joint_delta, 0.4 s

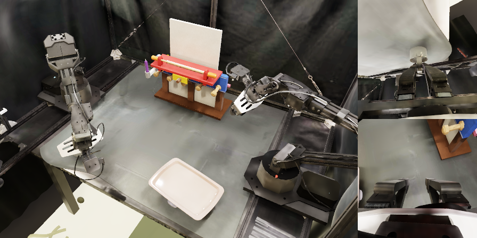R joints -18 -55 51 0 58 -1, 64 -266 214, 18 55 -82, 96 -28 2, 29. L joints -39 34 -7 -9 99 -14, -243 218 63, 25 55 -80, -91 42 0, 13. Camera -682 -461 855, 64 36 -68, 49 -87 0

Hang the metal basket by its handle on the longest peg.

R500500500500500500501 L499479486498535494487
